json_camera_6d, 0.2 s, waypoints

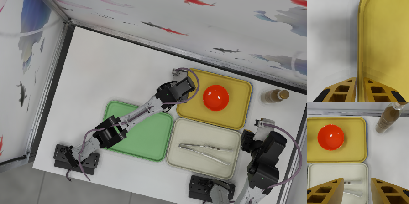R 360 115 1217, 10 -42 90, 97 24 0, 31. L 120 -48 1493, 30 -14 94, 94 20 -27, 7. Camera 1543, -1 -4 -100
{"right": {"position": [0.360, 0.115, 1.217], "rotation": [0.214, -0.875, -0.435, 0.972, 0.237, 0.001], "gripper": 0.031}, "left": {"position": [0.120, -0.048, 1.493], "rotation": [0.154, -0.969, -0.191, 0.942, 0.202, -0.268], "gripper": 0.007}}

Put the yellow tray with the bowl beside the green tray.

{"right": {"position": [0.360, 0.115, 1.217], "rotation": [0.214, -0.875, -0.435, 0.972, 0.237, 0.001], "gripper": 0.032}, "left": {"position": [0.112, -0.061, 1.424], "rotation": [0.140, -0.959, -0.245, 0.916, 0.220, -0.336], "gripper": 0.000}}
